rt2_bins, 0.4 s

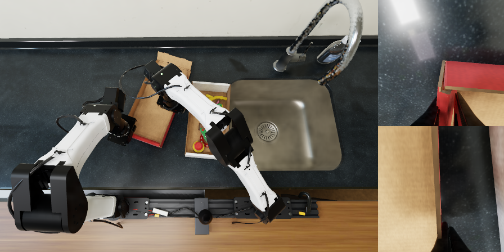R 367 61 29, 0 -2 -100, -34 -94 2, 2. L 263 232 31, 1 -3 -100, 94 -35 2, 15. Camera 90 1 780, 26 1 -96, 0 -100 -1

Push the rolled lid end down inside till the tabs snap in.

0 128 128 128 128 128 128 255 125 129 128 129 129 129 255
